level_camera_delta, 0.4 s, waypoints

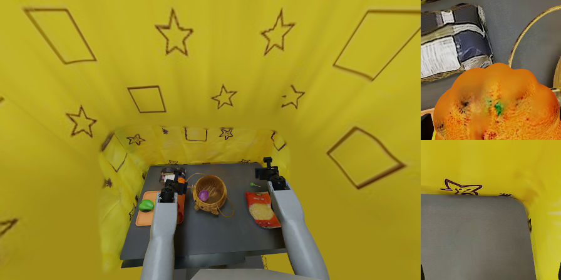R 352 731 430, 7 63 78, 99 -12 1, 89. L -197 770 347, 2 77 63, 98 10 -15, 81. Base. Camera 985, 0 73 69, 100 0 0

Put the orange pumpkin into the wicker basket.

R500500500500500500499 L637483494503538506460 B500500500
